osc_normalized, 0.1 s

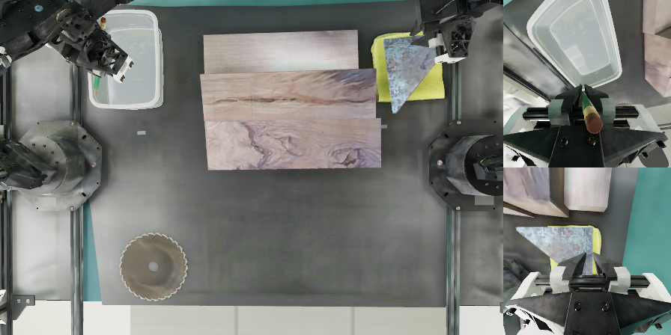R 269 -317 73, -4 34 -94, 99 11 0, 15. L 188 319 137, -16 8 -98, -45 -89 0, 4. Camera 0 13 857, -1 2 -100, 0 -100 -2

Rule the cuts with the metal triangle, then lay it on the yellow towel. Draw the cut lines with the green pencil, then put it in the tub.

[0.002, 0.001, -0.037, 0.000, 0.000, 0.000, 1.00, 0.001, 0.001, -0.064, 0.001, 0.002, 0.016, 1.00]
